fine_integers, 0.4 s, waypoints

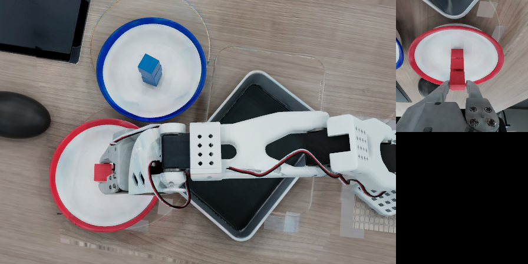R 330 80 71, 54 11 -84, -19 98 0, 19. Camera 211 122 666, 4 -19 -98, -98 -19 0
32990,8004,7083,-2446,25520,782,1864

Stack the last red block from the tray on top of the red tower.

33115,8000,7011,-2410,25249,814,648
